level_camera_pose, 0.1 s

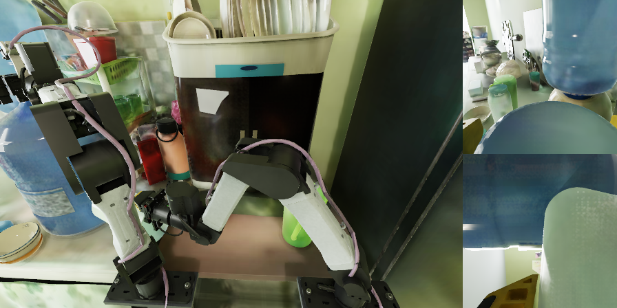R -285 415 441, -91 1 41, 1 100 0, 8. L -563 108 576, -88 -2 48, 48 2 88, 94. Camera 559, -2 52 86, 100 3 0
R429604360409501541501600500008 L359527394412498548548502588094

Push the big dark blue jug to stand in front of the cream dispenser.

R428604361408500540501600500000 L359530395413502550550500587094
